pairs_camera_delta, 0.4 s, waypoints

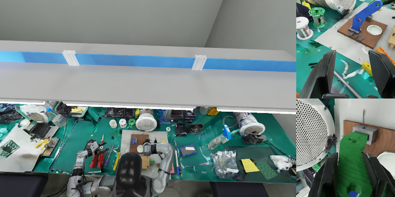R -9 357 987, 0 -4 100, -4 100 4, 27. L -317 365 905, 78 -13 62, 53 65 -54, 42. Camera 1090, 2 -64 -76

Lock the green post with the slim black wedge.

R: position x=+0 y=+0 z=+1 grip=+21 | L: position x=+0 y=+0 z=+0 rotation rx=+0.0 ry=-0.1 rz=+0.1 grip=+1
